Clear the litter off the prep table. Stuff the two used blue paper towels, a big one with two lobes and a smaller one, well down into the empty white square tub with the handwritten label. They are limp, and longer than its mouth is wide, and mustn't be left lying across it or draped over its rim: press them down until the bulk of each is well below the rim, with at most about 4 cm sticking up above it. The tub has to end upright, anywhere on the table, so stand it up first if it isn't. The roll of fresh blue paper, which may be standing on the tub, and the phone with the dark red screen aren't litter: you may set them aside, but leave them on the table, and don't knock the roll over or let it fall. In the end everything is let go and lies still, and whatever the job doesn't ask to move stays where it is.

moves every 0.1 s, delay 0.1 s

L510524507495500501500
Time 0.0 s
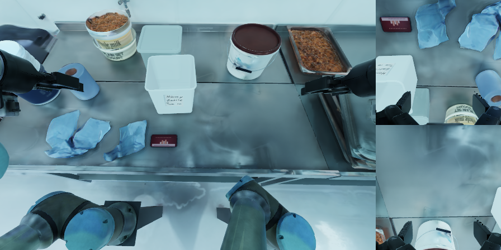C562 R594586326500589546400500500087 L411582328502587549400502502087

L533585518483500503500
L556658516470500509500
L542624507477500508500
L535631483476500512500
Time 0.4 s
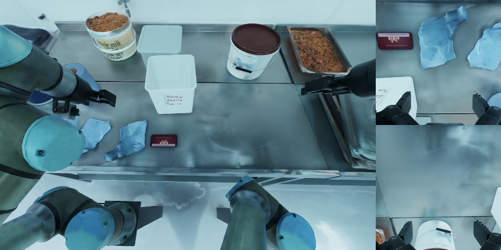C562 R594586326500589546400500500087 L424617333497596528400496502087

L524624466478500515500
L519609467480500513500
L505556476490500509500
L501518491497500503500
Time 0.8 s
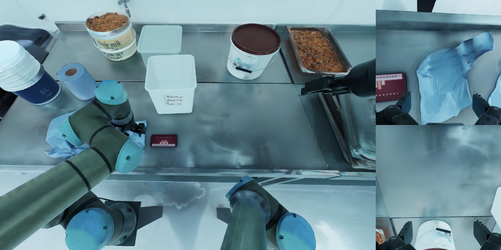C562 R594586326500589546400500500087 L432656323482598504402481505087

L501515493498500503500
hold
hold
hold
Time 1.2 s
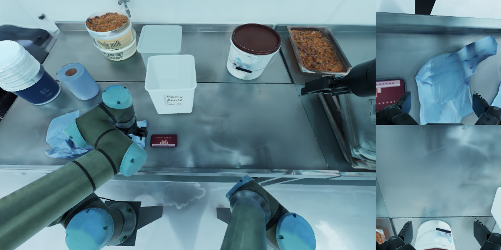C562 R594586326500589546400500500087 L432660322479598502402479505087

hold
L498513502
L492538502
L488547501
L491531500
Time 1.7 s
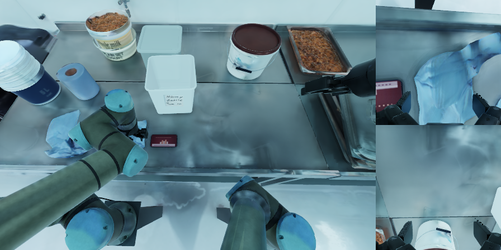C562 R594586326500589546400500500087 L430668322479598502402479505087

L497509500
hold
hold
hold
L500500500500500500460
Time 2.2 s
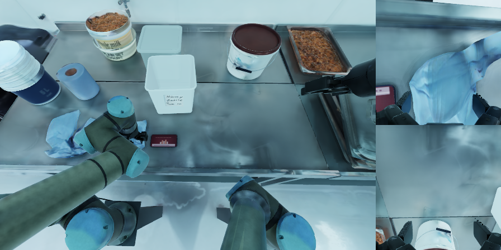C562 R594586326500589546400500500087 L429673322479598502402479505087

L500500500500500500460
L500500500500500500460
L500500500500500500460
L500500500500500500460
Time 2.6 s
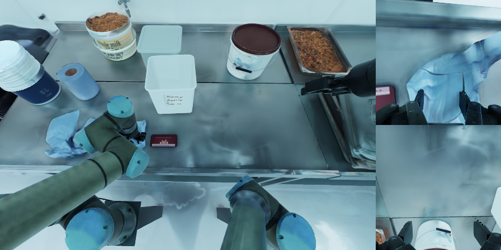C562 R594586326500589546400500500087 L429673322479598502402479505049

L500500500500500500460
L500500500499500500463
L500500500499500500463
L500500500500500500463
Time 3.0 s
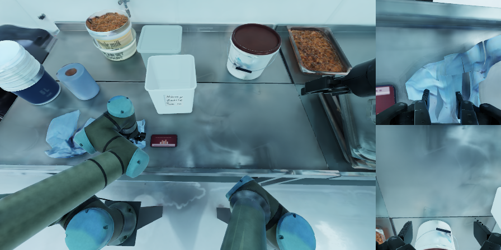C562 R594586326500589546400500500087 L429673322479598501402479506037

hold
hold
hold
hold
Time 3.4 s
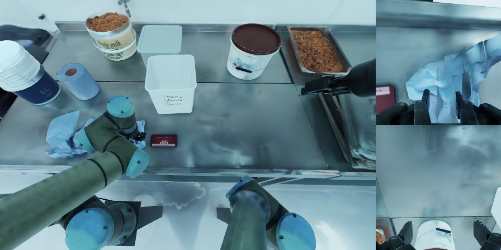C562 R594586326500589546400500500087 L429673322479598502402479505037

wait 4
L502495503
L507483512499501499490
L514464524
L519445535500501498465
L521429540500501497473
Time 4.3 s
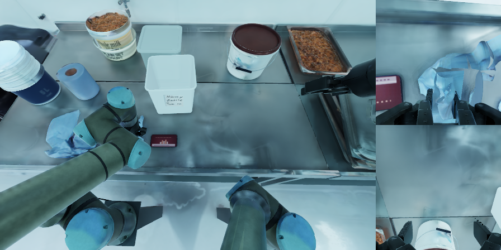C562 R594586326500589546400500500087 L432664327480598501402480507027

L520415540500501497474
L516405536500501497474
L511400529500501497474
L505402521500502497490
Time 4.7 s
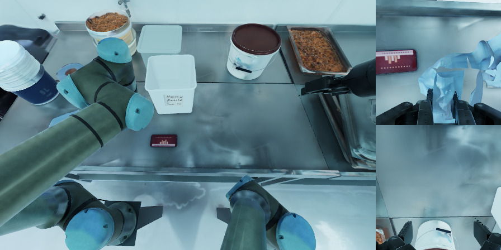C562 R594586326500589546400500500087 L439633341483599501402483508026

L501408513500502497490
L497421506
L496439501
L497462499
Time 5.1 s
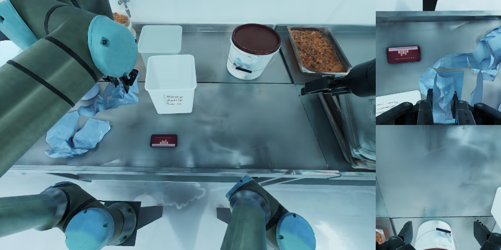C562 R594586326500589546400500500087 L439601346486599501401486510026

L499483500
L499496500
hold
hold
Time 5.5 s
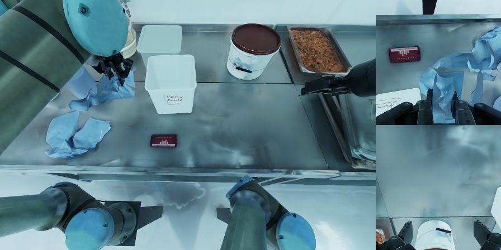C562 R594586326500589546400500500087 L439594346486599501401486510026

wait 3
L504498504500501499490
L514494515500501498490
L530488532500501497490
L545485546500501496490
L557484556499502496490
L564488561499503496490
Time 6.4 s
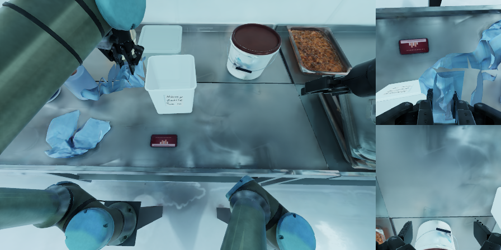C562 R594586326500589546400500500087 L450590358490600501401490511026

L569493563499503496490
L569500560499503495490
L565504554499502495490
L557508545499502496490
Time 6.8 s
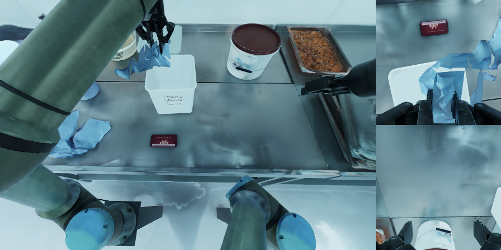C562 R594586326500589546400500500087 L474587380496600501401496515026

L545509533499501497490
L529507520
L513504508
L504502502
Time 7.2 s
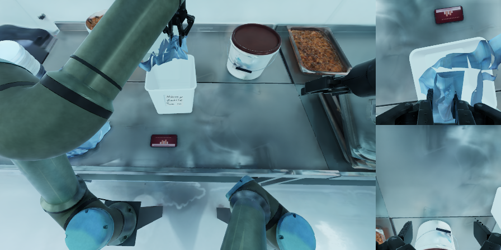C562 R594586326500589546400500500087 L489590391500600500401500516026

hold
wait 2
L502507502
L504524505
L505548508
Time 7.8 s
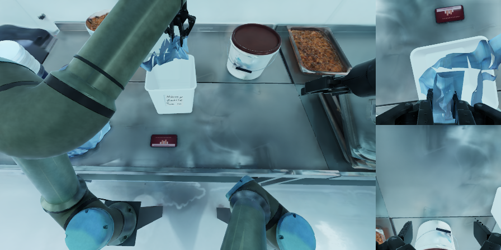C562 R594586326500589546400500500087 L489591392500600500401500516026

L504568508
L502579504
L498582499
L495577494
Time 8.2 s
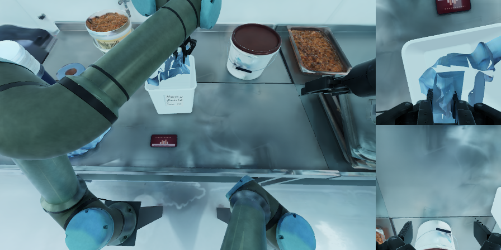C562 R594586326500589546400500500087 L491616394500600500401500516026

L493563492
L494540493
L497517497
L499503499
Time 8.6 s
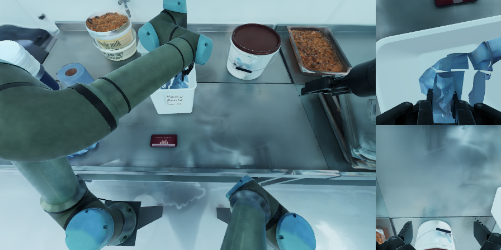C562 R594586326500589546400500500087 L489637392500600500401500516026

hold
hold
hold
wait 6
L494515505
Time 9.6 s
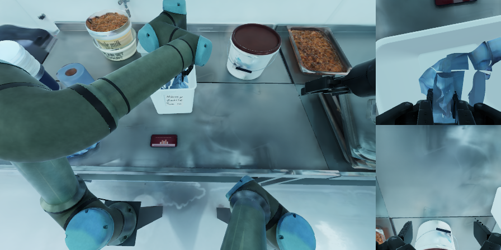C562 R594586326500589546400500500087 L489638392500600500401500516026

L483543511
L478556512
L485539507
L495513502
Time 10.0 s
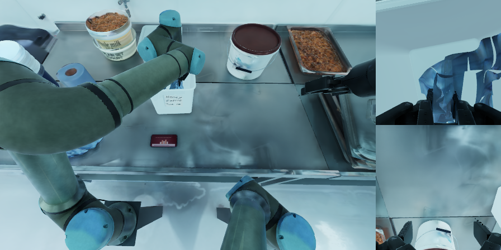C562 R594586326500589546400500500087 L483650395500600500401500516026

L500502500
hold
hold
hold
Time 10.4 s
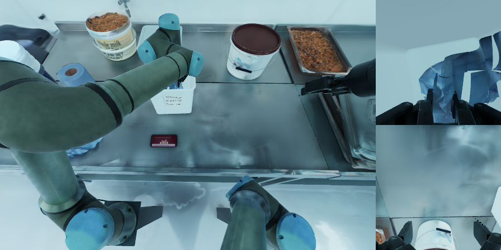C562 R594586326500589546400500500087 L483652395500600500401500516026

L500501500500500500540
L500500500500500500540
L500500500500500500540
L500500500500500500540
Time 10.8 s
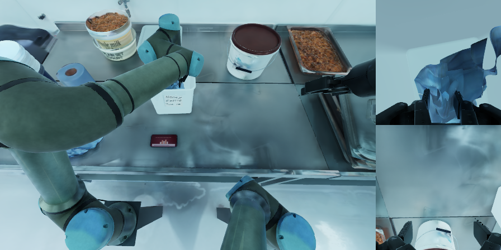C562 R594586326500589546400500500087 L483652395500600500401500516043

L500500500500500500539
L500500500500500500526
L500500500500500500513
hold
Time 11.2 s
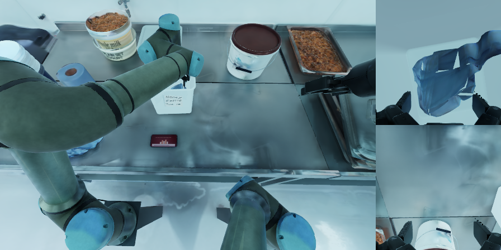C562 R594586326500589546400500500087 L483652395500600500401500516088

hold
hold
hold
hold
